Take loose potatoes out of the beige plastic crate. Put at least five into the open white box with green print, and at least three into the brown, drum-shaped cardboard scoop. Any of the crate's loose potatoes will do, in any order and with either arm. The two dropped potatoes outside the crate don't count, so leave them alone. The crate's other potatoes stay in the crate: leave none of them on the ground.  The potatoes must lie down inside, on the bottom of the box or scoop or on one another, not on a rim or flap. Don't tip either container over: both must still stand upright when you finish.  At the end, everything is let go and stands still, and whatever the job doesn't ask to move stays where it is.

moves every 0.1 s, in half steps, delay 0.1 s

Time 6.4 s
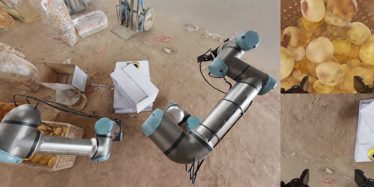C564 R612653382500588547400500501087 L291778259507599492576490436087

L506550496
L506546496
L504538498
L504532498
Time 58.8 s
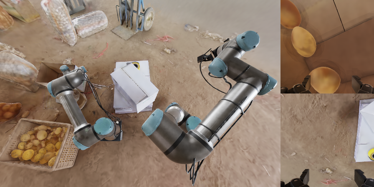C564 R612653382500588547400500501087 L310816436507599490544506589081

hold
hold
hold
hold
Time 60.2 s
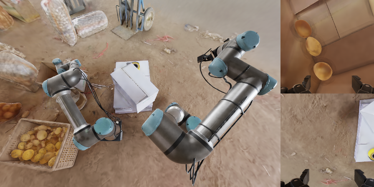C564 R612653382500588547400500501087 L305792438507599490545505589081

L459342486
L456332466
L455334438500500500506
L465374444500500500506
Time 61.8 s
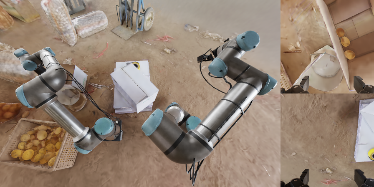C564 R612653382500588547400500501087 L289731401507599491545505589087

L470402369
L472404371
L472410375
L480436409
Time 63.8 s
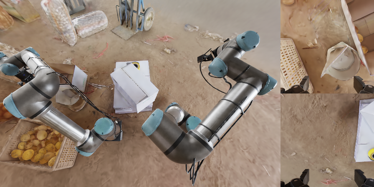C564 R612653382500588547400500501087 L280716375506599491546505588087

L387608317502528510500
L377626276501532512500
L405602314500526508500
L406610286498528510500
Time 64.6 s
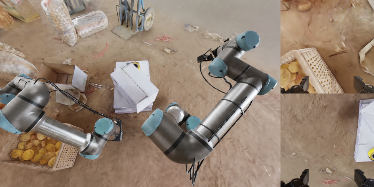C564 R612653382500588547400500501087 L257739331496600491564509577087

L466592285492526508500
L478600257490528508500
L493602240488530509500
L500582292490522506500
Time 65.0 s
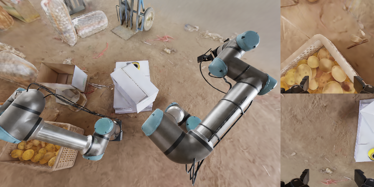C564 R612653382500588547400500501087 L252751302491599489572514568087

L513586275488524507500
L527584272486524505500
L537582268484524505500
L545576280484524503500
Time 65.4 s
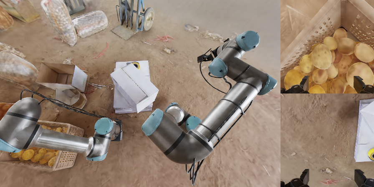C564 R612653382500588547400500501087 L253763271486598485579521558087

L545564312486520503500
L539550360490516500500
L530534408494510500500
L519522447496506500500
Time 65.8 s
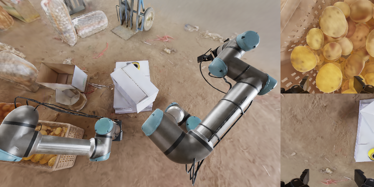C564 R612653382500588547400500501087 L257769251483597481582524551087

L513512473
L507508488
L506506494
L504504498
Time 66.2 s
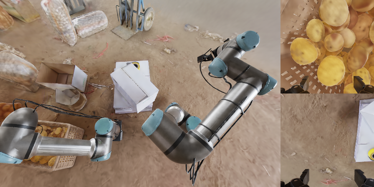C564 R612653382500588547400500501087 L259770247483596480583525549087

L504504498
hold
hold
hold
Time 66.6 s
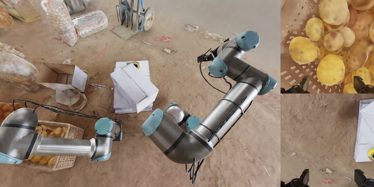C564 R612653382500588547400500501087 L259771246483597480583525549087

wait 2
L496510498
L496522496
L494532494
L490538492
L490542492
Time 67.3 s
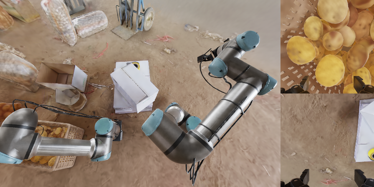C564 R612653382500588547400500501087 L259774246483597480583525549087

L488544491
L488546491
L488546491
L488546491
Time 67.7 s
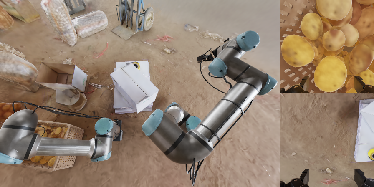C564 R612653382500588547400500501087 L258780245483597480583525549087

L490546490
L490542492
L492534494
L492526494
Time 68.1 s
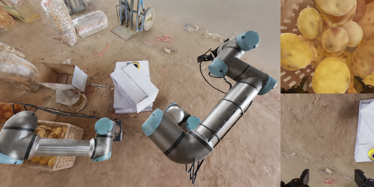C564 R612653382500588547400500501087 L257785244483597480583525549087

L494518496
L494512498
L494508498
L496504500
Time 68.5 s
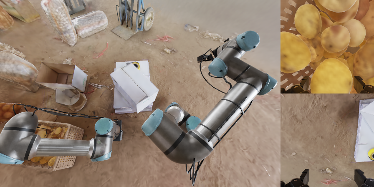C564 R612653382500588547400500501087 L257788243483597480583525549087

L496502500500500502460
L496500500500500502460
L496498500500500502460
hold
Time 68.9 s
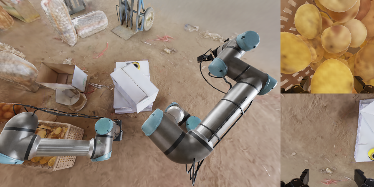C564 R612653382500588547400500501087 L256788243483596480583525549081

L500500500500500500460
L500500500500500500460
L500500500500500500460
L500500500500500500460
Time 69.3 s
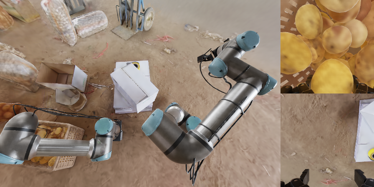C564 R612653382500588547400500501087 L256788243482596480583525549072

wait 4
L506470510
L511442517
L516404543
L515374567
L515364595
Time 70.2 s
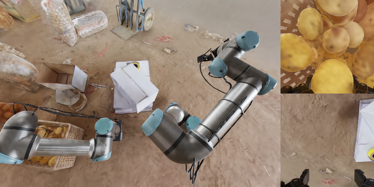C564 R612653382500588547400500501087 L257783245483596480583525549072

L512362616
L509396596
L507400606
L506402616
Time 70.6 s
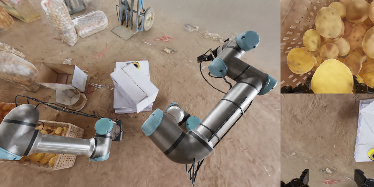C564 R612653382500588547400500501087 L259766258483596480583525549072

L504394630
L503388644
L502412614
L501418604
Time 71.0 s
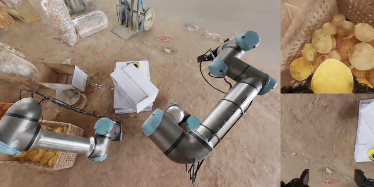C564 R612653382500588547400500501087 L259756271483596480583525549072

L499426596
L499442572
L498458550
L497474530
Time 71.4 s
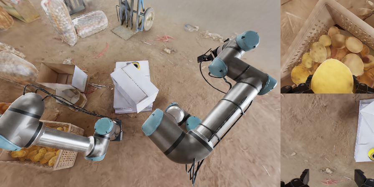C564 R612653382500588547400500501087 L260748283483596480583525549072

L499484516
L498488508
L498492504
L498494502
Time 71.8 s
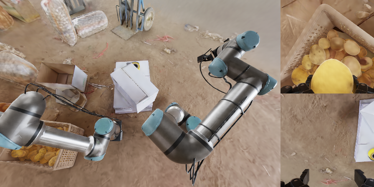C564 R612653382500588547400500501087 L260746286483596480583525549072

hold
hold
hold
hold
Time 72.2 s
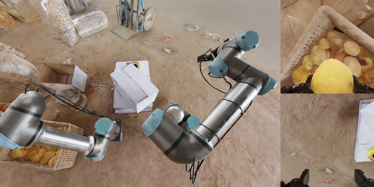C564 R612653382500588547400500501087 L259745286482596480583525549072

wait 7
L496504510502502498490
L482504543504506498490
L465502596508512496490
L446502659514520493490
L433502728517528489490
L445500695516524491490
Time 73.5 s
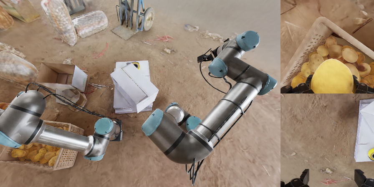C564 R612653382500588547400500501087 L254746298483597485586522546072

L446500743517530489490
L454500789521534487490
L466500740517528489490
L480500789519534487490
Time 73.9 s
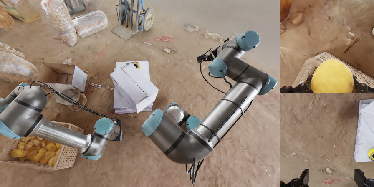C564 R612653382500588547400500501087 L248746323486599493592516537072

L490500717515526489490
L507500770517532487490
L510498708514524489490
L531498765517532485490
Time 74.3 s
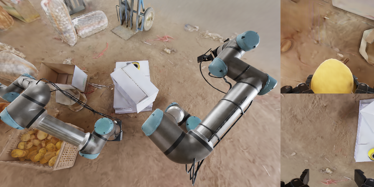C564 R612653382500588547400500501087 L246746354491600502596509526072

L530498705514524489490
L554498758517532485490
L546498698513524487490
L572496743515530485490
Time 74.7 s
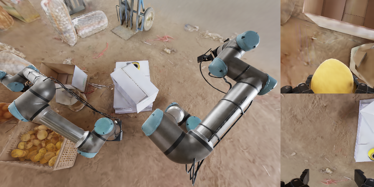C564 R612653382500588547400500501087 L250746381496600509599502516072

L599496772517534481490
L587496722515528485490
L610496737515530483490
L621494726515530483490
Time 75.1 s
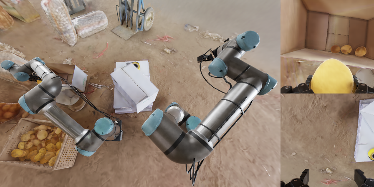C564 R612653382500588547400500501087 L260746414505599516600494502072

L599496675511524487490
L604494667511522487490
L595496642509520488490
L580496612508516490490
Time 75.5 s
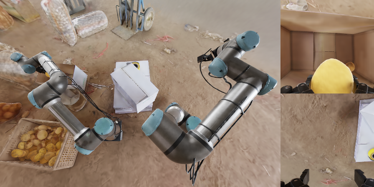C564 R612653382500588547400500501087 L271745433512597520599489492072

L558496579506512492490
L536498548502508496490
L521498527
L513498513
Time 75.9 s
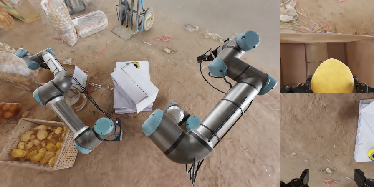C564 R612653382500588547400500501087 L278745444516596522598486486072

L508500508
L504500504
L504500504
L502500502
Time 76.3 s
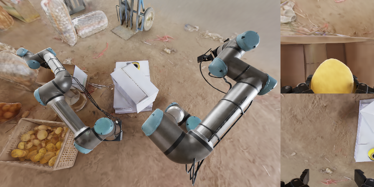C564 R612653382500588547400500501087 L279745445517596521598486486072

hold
hold
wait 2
L494540504
L485644513502500500490
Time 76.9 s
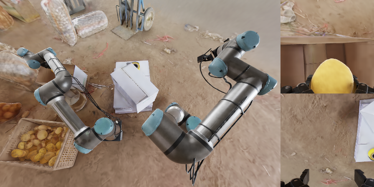C564 R612653382500588547400500501087 L280745446517596521598486485072

L481776517
L483756513
L488702509
L498756496504502498490
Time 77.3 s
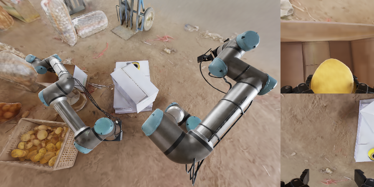C564 R612653382500588547400500501087 L278768448517596521598486485073

L509800486
L509758486
L513732479
L511652483
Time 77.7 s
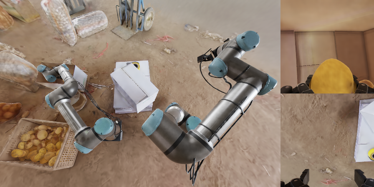C564 R612653382500588547400500501087 L278799447518596522598486484073

L507592488
L504550494
L500524496
L500512498
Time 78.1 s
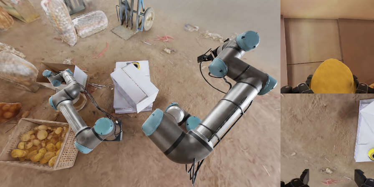C564 R612653382500588547400500501087 L280813445518596523598485484073

L498504498
hold
hold
hold
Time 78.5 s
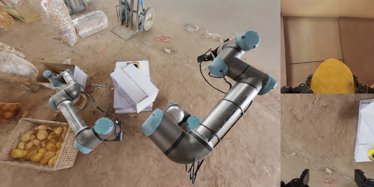C564 R612653382500588547400500501087 L279815445518596523598485484073

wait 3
L500500500500502500514
L500500500500502500514
L500500500500502500514
L500500502500500500514
